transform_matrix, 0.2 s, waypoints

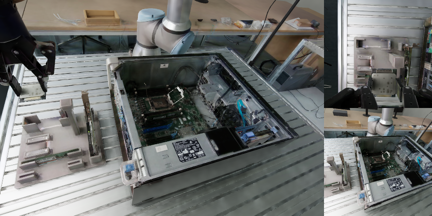R 402 -397 231, 0 1 -100, -3 100 1, 42. Camera 724 -274 501, -57 35 -74, 35 92 17
matrix: -1.000 -0.025 -0.004 0.402 -0.025 1.000 0.014 -0.397 0.004 0.014 -1.000 0.231; gripper: 0.042

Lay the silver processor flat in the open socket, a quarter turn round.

matrix: -0.988 -0.157 -0.006 0.406 -0.157 0.987 0.013 -0.361 0.004 0.014 -1.000 0.237; gripper: 0.032
